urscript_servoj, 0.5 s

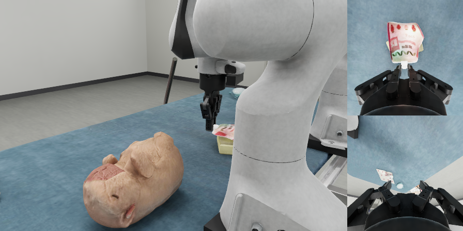R joints 43 -48 -25 -166 -52 115 -120, 334 -235 269, 27 -38 -88, 81 59 0, 85. L joints -30 4 -12 -159 2 163 76, 283 -4 63, -1 0 -100, -27 96 1, 17. Camera -160 654 346, 64 -71 -31, -74 -67 0
servoj([0.7490, -0.8349, -0.4379, -2.8971, -0.9116, 2.0145, -2.1008]) # right
rq_move(0) # right
servoj([-0.5180, 0.0703, -0.2030, -2.7759, 0.0356, 2.8387, 1.3294]) # left
rq_move(204) # left

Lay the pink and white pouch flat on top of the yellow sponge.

servoj([-0.5225, 0.1052, -0.1921, -2.7699, 0.0719, 2.8682, 1.3011]) # left
rq_move(255) # left
